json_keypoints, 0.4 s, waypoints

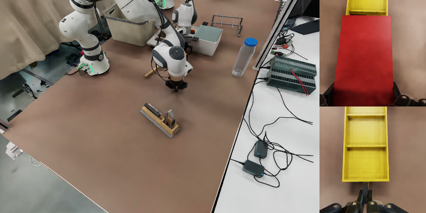R 585 -479 37, -6 24 -97, 94 33 2, 9. L 480 -176 19, 14 -40 -91, -94 -35 1, 79. Camera 862 -1147 851, -31 50 -81, 88 48 -3
{"right": {"points": [592.5, -507.7, 153.0, 571.6, -483.8, 36.4, 598.6, -474.4, 37.0]}, "left": {"points": [463.0, -128.2, 127.5, 433.7, -193.3, 19.1, 526.5, -158.8, 18.4]}}

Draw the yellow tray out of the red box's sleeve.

{"right": {"points": [606.3, -524.8, 148.1, 586.3, -501.0, 31.8, 605.2, -494.2, 31.6]}, "left": {"points": [462.6, -128.3, 127.3, 452.2, -186.4, 18.8, 507.2, -166.0, 18.4]}}
